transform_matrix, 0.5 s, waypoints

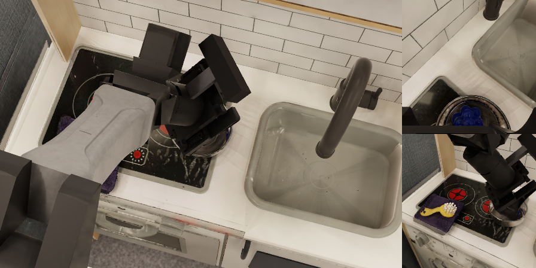R 399 -77 89, 38 -48 -79, -77 -64 1, 53. Camera 84 -164 916, 34 10 -93, 27 -96 0
matrix: 0.508 -0.772 0.382 0.399 -0.603 -0.636 -0.482 -0.077 0.615 0.015 -0.788 0.089; gripper: 0.053

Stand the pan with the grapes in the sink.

matrix: 0.373 -0.898 0.234 0.369 -0.770 -0.441 -0.461 -0.073 0.517 -0.008 -0.856 0.134; gripper: 0.036
